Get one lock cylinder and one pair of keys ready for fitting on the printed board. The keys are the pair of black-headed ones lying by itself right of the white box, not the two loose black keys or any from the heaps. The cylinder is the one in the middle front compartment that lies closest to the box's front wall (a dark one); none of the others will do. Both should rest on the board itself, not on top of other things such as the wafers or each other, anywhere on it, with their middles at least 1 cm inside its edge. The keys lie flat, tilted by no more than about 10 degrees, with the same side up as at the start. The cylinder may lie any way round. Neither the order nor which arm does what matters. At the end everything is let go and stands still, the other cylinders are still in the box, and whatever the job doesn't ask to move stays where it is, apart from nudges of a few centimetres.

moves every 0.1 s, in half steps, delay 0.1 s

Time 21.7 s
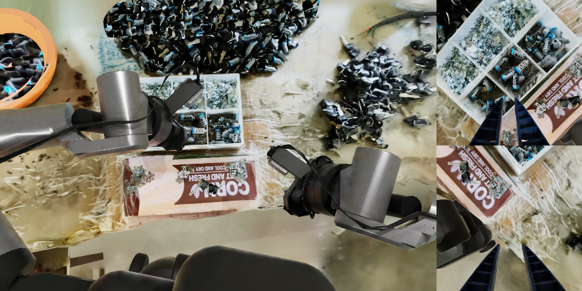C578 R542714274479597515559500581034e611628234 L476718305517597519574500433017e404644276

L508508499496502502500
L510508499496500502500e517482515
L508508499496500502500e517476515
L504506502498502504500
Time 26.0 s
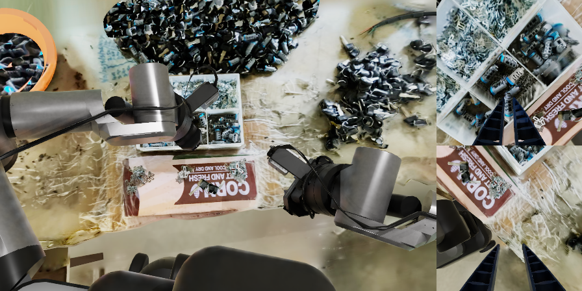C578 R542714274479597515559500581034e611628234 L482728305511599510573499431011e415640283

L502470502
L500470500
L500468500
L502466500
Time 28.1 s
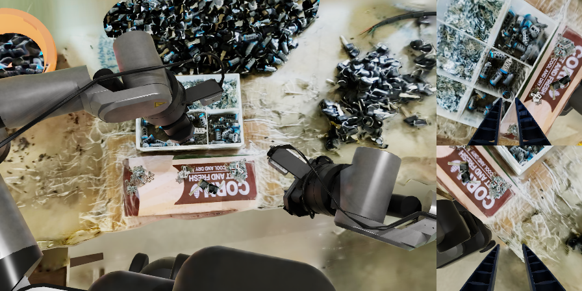C578 R542714274479597515559500581034e611628234 L481718304514599495551489415019e415634283

L496510502496510500500
L498510498496510500500
L498506496496508500500
L496506498496508500500
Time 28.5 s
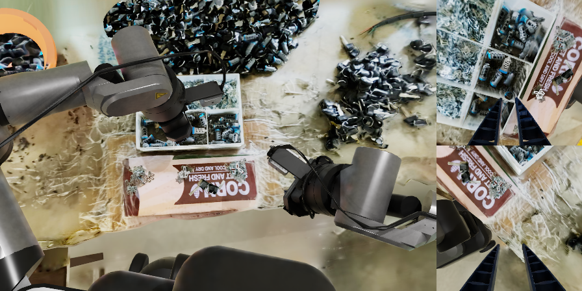C578 R542714274479597515559500581034e611628234 L480720305514599491542486410019e416634284

L498508498494510498500e508494503
L496510498494512498500e510492505
L496508502496512500500
L498506500496512500500
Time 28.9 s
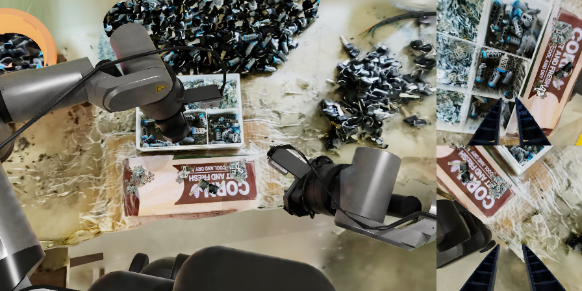C578 R542714274479597515559500581034e611628234 L479721305513598486534482408019e418634284

L500504498496508500500
L498506498492514499500
L496508498490524499500
L498506500492520499500e523498509
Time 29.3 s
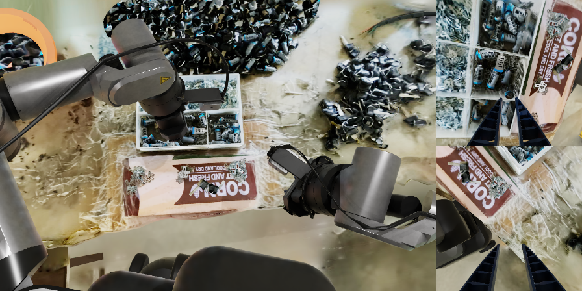C578 R542714274479597515559500581034e611628234 L478723304512597481524478405019e420635285

L502504498490522499500e529496510
L498502502488530499500
L500502500492518501500
hold
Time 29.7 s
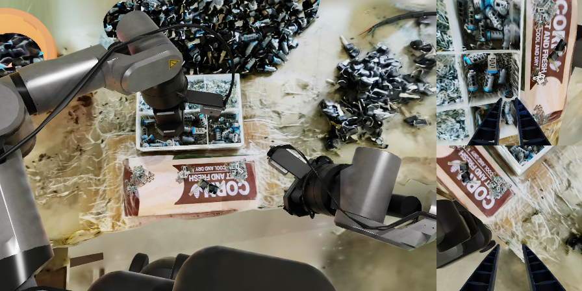C578 R542714274479597515559500581034e611628234 L478723304509596472507471404019e425636287

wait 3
L500508498
L500516496
L500520494
L499518492
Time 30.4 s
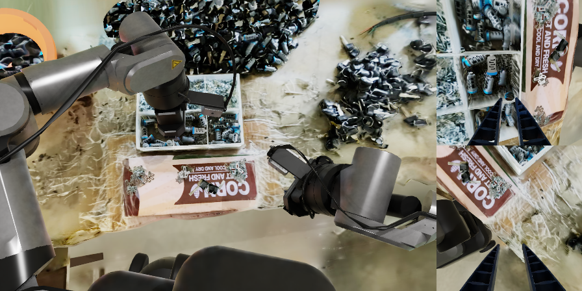C578 R542714274479597515559500581034e611628234 L478725304508595471506471405019e426637287

L502516494e504490502
L502514494e506486502
L500510498
L502508498
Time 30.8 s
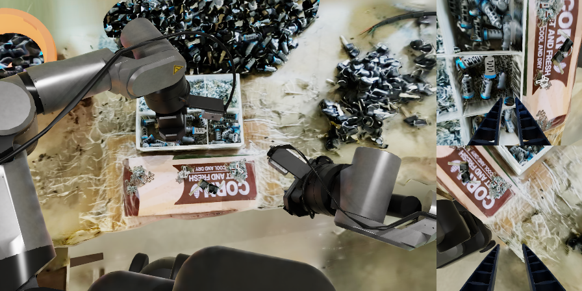C578 R542714274479597515559500581034e611628234 L478728303508595471506470405019e427636288

L502508498
L500508500
L500506500500500498481
L500504500500500498481
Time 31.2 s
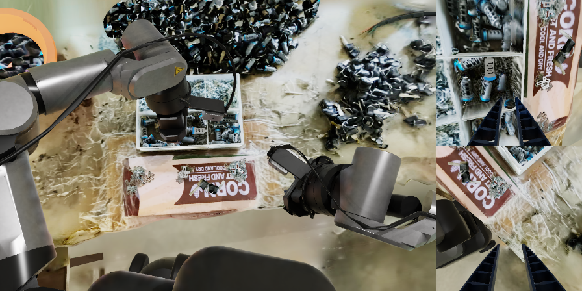C578 R542714274479597515559500581034e611628234 L478729303508595471506470405015e428636288

L500502498500500500490e502492500
L500502498500500500490e502490502
L498502500500500500490
L500492502
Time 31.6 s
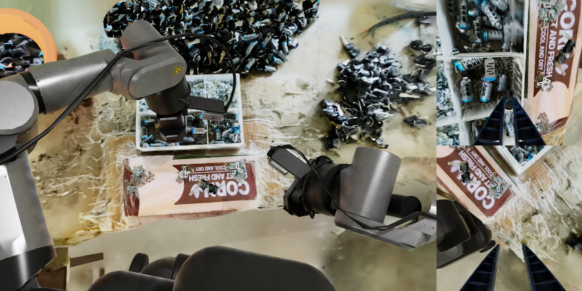C578 R542714274479597515559500581034e611628234 L478729303509595471506470405011e428636288

L500482504
L500474504
L500468506
L502466504
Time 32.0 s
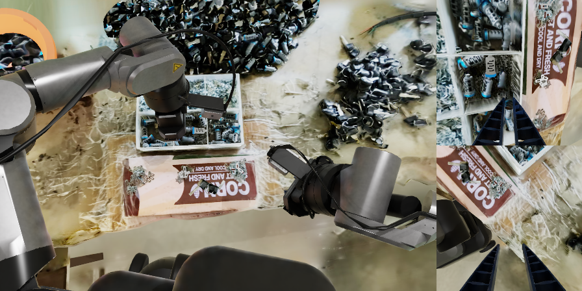C578 R542714274479597515559500581034e611628234 L478726303508595471506470405011e427634288

L504470504
L504470502
L502468502e504464498
L502466502e504462498
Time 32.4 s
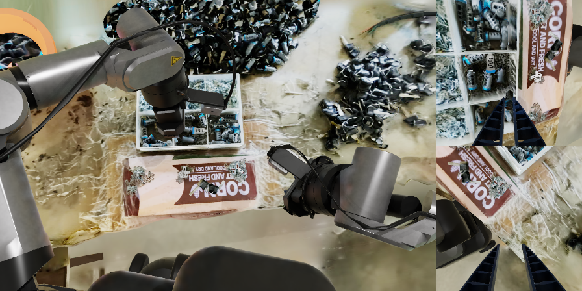C578 R542714274479597515559500581034e611628234 L478721304508595471506470405011e427631287

L500468504
L500470502
L502482500
L502492500
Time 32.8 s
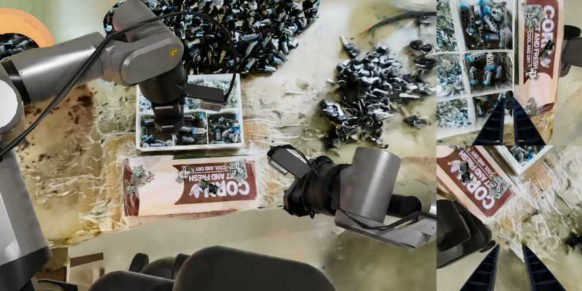C578 R542714274479597515559500581034e611628234 L478715304508595471506470405011e427626287

L502496498
L502496500
L502496500
L502496500
hold
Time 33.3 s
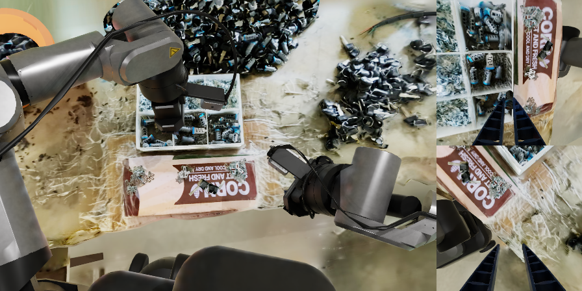C578 R542714274479597515559500581034e611628234 L478715304508595471506470405011e427626287

hold
hold
hold
L497500488504500494490
L494500476505498488490
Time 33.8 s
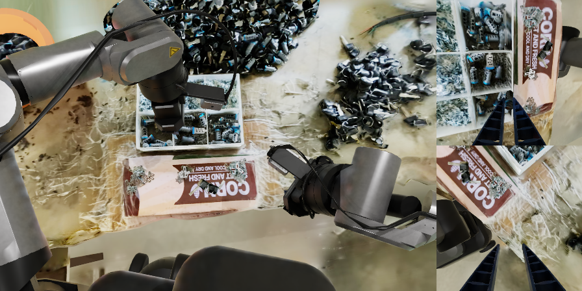C578 R542714274479597515559500581034e611628234 L478714304510595471506471405011e426625287

L490502477503498490490
L490504477505498490490
L492504472505498488490
L488504471505496486490
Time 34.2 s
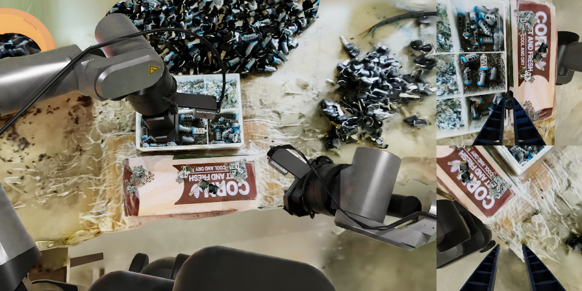C578 R542714274479597515559500581034e611628234 L477715300517595475505474404011e418624284

L490504471505496486490
L491504479503498490490
L493504478503498490490
L492506476505498490490
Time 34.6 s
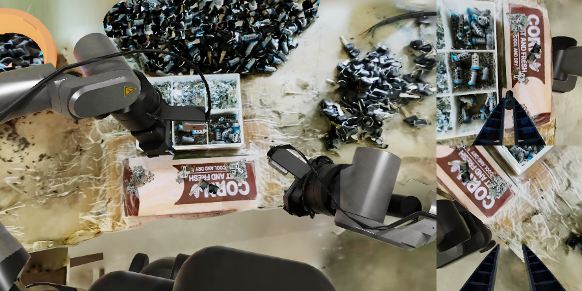C578 R542714274479597515559500581034e611628234 L475715295528594480505477403011e408622278

L490508471503498488490
L490508469503498488490
L488508471503496490490
L493506478504498494490
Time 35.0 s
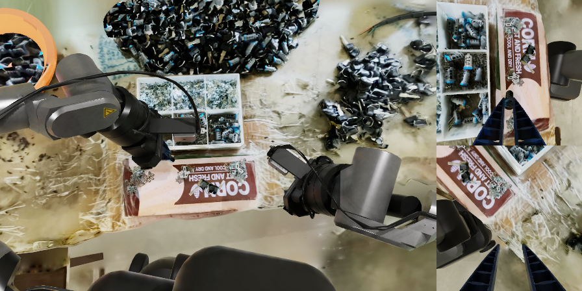C578 R542714274479597515559500581034e611628234 L474716290536592484505481402011e400622272

L491508481503498492491
L492510476503498488490
L488514471503498490490
L490514469503498490491
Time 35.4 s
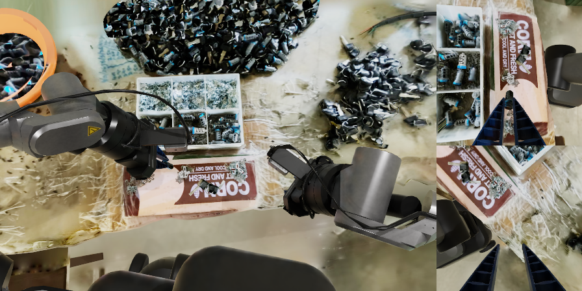C578 R542714274479597515559500581034e611628234 L473717286543589487505484401011e395622267

L490514469503496488490
L491510481501498492491
L491512481502498494490
L495514480503496490490
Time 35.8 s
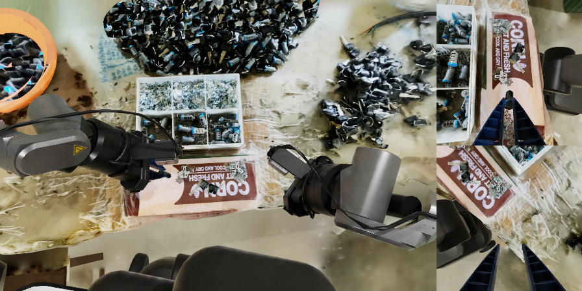C578 R542714274479597515559500581034e611628234 L471719281550586491505486401011e390622261

L490520473503498490491
L490518475503498490490
L493516478501498490490
L493514480501496492491
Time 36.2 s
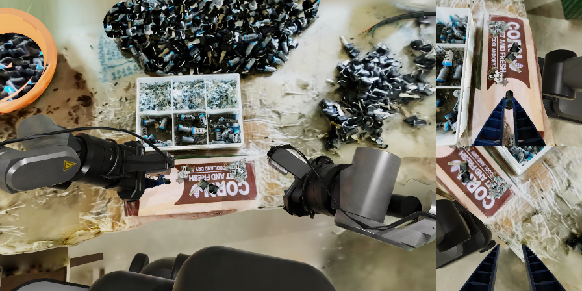C578 R542714274479597515559500581034e611628234 L470722277557582495505490401011e387622257

L495510486
L497510486502500494491
L497512490503498490490
L495514490501496492491
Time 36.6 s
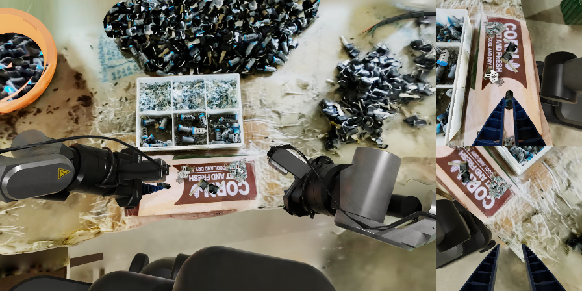C578 R542714274479597515559500581034e611628234 L470724275562579497506492401011e386623255

L496514492501496492491
L496512494501498492491
L494512494500496494490
L496510496502496494491
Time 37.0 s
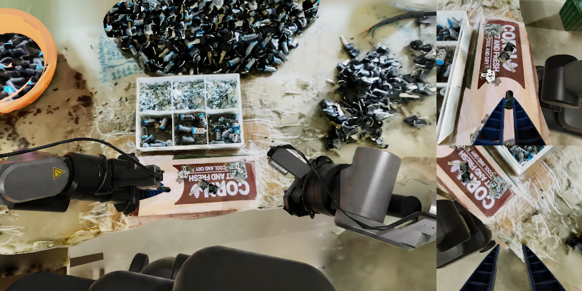C578 R542714274479597515559500581034e611628234 L469726273566575499507493400011e384625253

L496510494502498494491
L496508496
L498508498502496494491
L500508500505496488491
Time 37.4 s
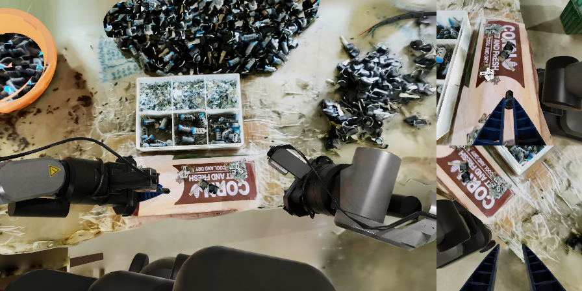C578 R542714274479597515559500581034e611628234 L469728273570572501507495400011e383627251

L498512494501494488491
L498512494501494488491
L500510494503496488491
L498510496503496486491
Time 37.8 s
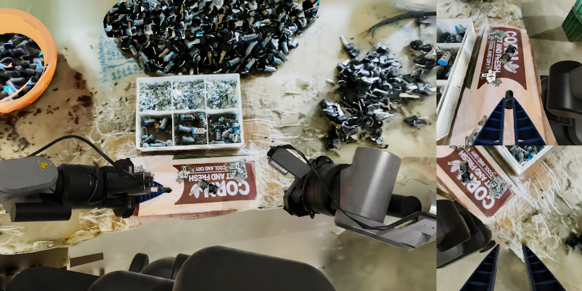C578 R542714274479597515559500581034e611628234 L469729273576565506509498400011e381632247

L500510496505496482491
L498510498501494488491
L498508496
hold
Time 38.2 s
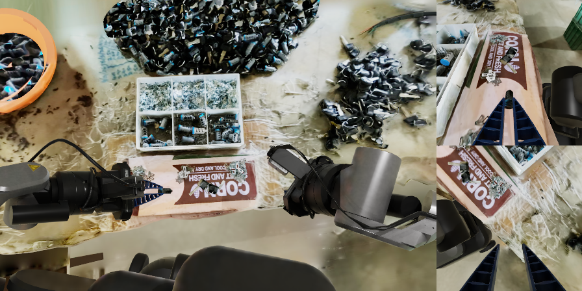C578 R542714274479597515559500581034e611628234 L469731273581558510512500401011e379637242

hold
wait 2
L500502500500500500516
L500500500500500500516
L500500500500502500513
